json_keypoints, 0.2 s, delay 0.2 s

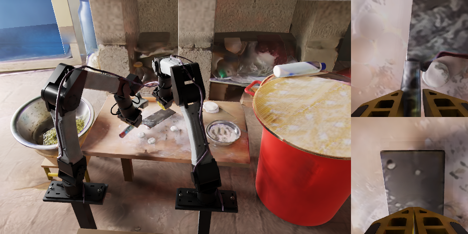R 433 -42 69, 15 6 -99, -63 -76 -14, 0. L 320 76 56, 25 -12 -96, -46 -89 -1, 16. Camera -612 -173 839, 78 6 -62, 7 -100 -1
{"right": {"points": [415.4, -50.0, 187.4, 439.5, -34.8, 70.5, 426.9, -50.0, 67.6]}, "left": {"points": [290.0, 91.0, 171.1, 311.7, 60.2, 55.7, 328.5, 92.3, 56.0]}}

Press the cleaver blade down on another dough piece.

{"right": {"points": [416.0, -49.5, 185.1, 440.6, -33.7, 68.3, 428.1, -49.0, 65.3]}, "left": {"points": [292.3, 90.3, 171.0, 317.9, 66.6, 55.8, 327.4, 84.2, 56.0]}}
